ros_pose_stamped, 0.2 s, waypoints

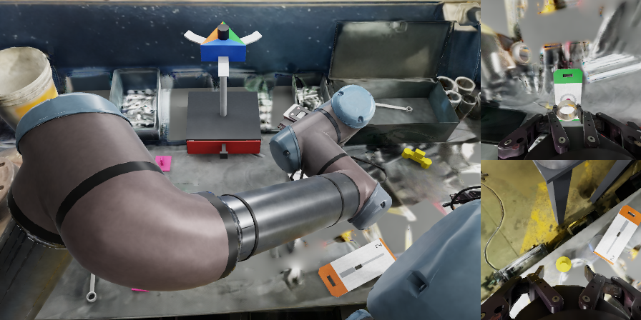R 311 -478 61, 0 1 -100, 54 84 0, 87. L 593 -198 51, 33 9 -94, -27 96 0, 46. Camera 5 3 847, 59 -4 -81, -3 -100 3
right_pose: {position: {x: 0.3111, y: -0.4785, z: 0.0609}, orientation: {x: -0.283, y: -0.959, z: -0.002, w: 0.003}}
right_gripper: {position: 0.0872}
left_pose: {position: {x: 0.5928, y: -0.1976, z: 0.0506}, orientation: {x: -0.132, y: 0.976, z: 0.025, w: 0.171}}
left_gripper: {position: 0.0456}

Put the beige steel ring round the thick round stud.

right_pose: {position: {x: 0.3110, y: -0.4783, z: 0.0608}, orientation: {x: -0.283, y: -0.959, z: -0.001, w: 0.002}}
right_gripper: {position: 0.0876}
left_pose: {position: {x: 0.5924, y: -0.1923, z: 0.0495}, orientation: {x: -0.138, y: 0.975, z: 0.026, w: 0.171}}
left_gripper: {position: 0.0145}
